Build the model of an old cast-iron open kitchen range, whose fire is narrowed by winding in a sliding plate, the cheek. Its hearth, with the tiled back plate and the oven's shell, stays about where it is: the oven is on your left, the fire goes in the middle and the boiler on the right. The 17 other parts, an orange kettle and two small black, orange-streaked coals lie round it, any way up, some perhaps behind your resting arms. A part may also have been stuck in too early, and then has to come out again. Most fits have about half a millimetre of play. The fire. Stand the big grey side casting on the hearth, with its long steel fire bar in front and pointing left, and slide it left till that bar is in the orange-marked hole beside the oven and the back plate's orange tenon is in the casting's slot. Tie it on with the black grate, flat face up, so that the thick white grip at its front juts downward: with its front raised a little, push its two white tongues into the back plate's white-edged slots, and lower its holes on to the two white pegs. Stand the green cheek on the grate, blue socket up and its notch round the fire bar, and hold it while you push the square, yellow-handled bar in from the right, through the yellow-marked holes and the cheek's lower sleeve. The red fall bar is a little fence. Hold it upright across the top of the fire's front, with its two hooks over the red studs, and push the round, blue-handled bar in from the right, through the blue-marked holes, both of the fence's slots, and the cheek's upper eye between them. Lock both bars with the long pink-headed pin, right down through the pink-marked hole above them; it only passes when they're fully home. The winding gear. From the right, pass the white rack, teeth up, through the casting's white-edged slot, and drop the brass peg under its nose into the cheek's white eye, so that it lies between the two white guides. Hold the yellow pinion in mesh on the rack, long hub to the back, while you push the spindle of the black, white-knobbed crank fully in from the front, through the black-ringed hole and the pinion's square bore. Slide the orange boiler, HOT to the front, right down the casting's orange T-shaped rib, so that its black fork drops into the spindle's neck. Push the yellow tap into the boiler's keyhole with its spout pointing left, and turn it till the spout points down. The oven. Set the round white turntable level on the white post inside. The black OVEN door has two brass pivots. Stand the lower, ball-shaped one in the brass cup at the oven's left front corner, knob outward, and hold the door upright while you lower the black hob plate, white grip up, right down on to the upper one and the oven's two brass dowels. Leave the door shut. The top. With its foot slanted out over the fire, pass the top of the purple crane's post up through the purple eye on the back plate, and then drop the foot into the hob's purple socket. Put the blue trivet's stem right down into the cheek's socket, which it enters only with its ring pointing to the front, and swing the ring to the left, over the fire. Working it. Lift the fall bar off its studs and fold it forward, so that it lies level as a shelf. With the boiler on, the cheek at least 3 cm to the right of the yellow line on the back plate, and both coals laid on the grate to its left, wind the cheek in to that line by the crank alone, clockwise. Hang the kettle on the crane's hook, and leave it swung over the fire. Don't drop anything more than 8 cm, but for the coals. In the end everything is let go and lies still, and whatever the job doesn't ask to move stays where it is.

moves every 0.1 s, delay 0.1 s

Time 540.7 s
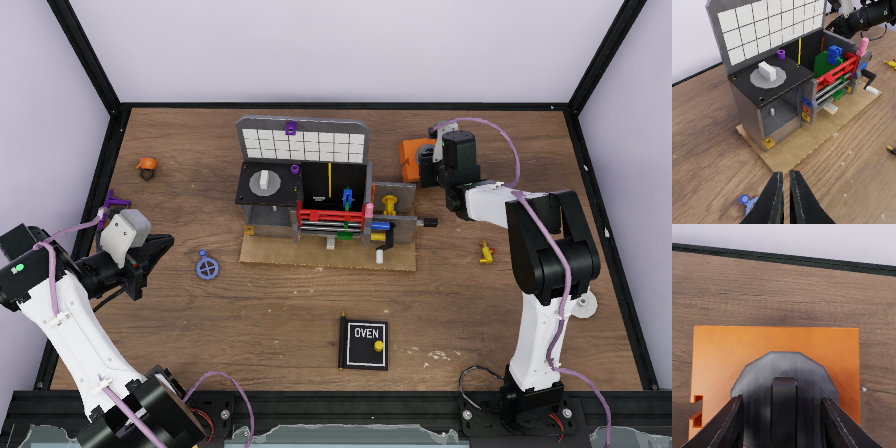C559 R553728426487556582599499516038 L436681347566538564570498429003

R501500500499500500462
R501485502502500501480
R501471502504500501489
R501443502505500501489
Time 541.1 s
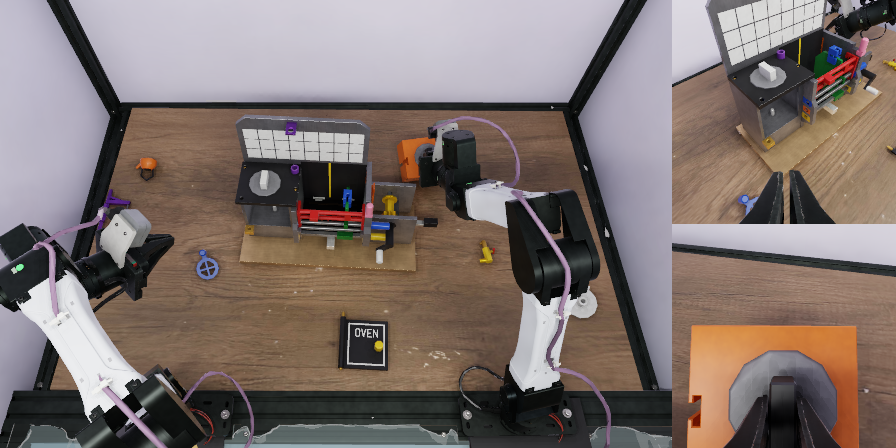C559 R553728427486556582599500517013 L436681347566538564570498429003

R501416502507501501489
R494401495505502502490
R486391490505503503490
R481398483502504504490
